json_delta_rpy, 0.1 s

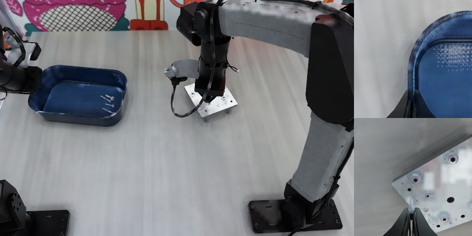R 281 -127 93, -5 -3 -100, 98 -21 -4, 6. L 366 330 51, 45 -11 -89, -14 -99 5, 4. Camera -118 -12 636, 53 -5 -85, -5 -100 3

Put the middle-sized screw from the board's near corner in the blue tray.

{"right": {"position": {"x": 0.5, "y": -0.3, "z": 0.7}, "rotation": {"roll": 0.2, "pitch": 0.0, "yaw": 0.0}, "grip": 0.00}, "left": {"grip": 0.01}}
